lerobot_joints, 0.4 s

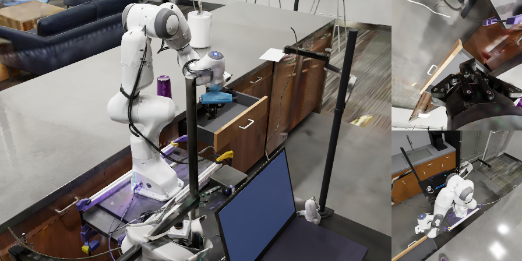R joints -59 2 -29 -149 38 160 -72, 490 14 56, 24 18 -95, -63 78 -1, 26. Camera -980 -1005 1029, 68 52 -52, 61 -79 0
{"j1.pos": -58.8, "j2.pos": 2.3, "j3.pos": -29.3, "j4.pos": -148.7, "j5.pos": 38.1, "j6.pos": 160.3, "j7.pos": -72.1, "grip.pos": 30}

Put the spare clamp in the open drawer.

{"j1.pos": -64.0, "j2.pos": 22.5, "j3.pos": -17.7, "j4.pos": -130.9, "j5.pos": 66.1, "j6.pos": 160.2, "j7.pos": -109.1, "grip.pos": 0}
